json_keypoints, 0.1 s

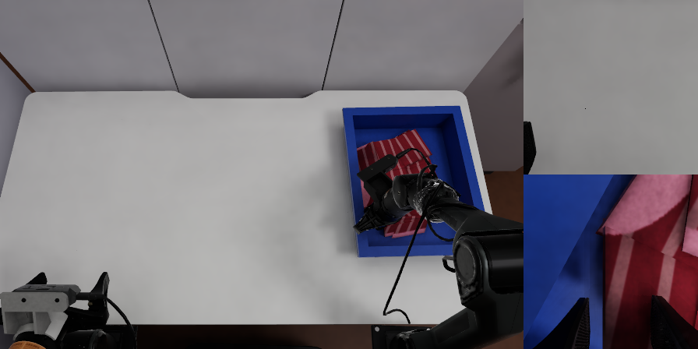R 280 -280 44, 7 3 -100, 54 -84 2, 30. L 105 301 249, 80 -2 -60, 0 -100 2, 100. Camera 11 -16 951, 38 0 -93, 0 -100 0
{"right": {"points": [270.9, -282.7, 163.8, 266.1, -258.3, 43.7, 293.4, -300.8, 44.6]}, "left": {"points": [9.2, 302.5, 321.2, 104.6, 240.7, 250.1, 105.2, 360.5, 247.5]}}

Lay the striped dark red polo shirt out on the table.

{"right": {"points": [267.3, -284.5, 153.7, 261.3, -259.3, 34.0, 286.8, -301.4, 34.0]}}
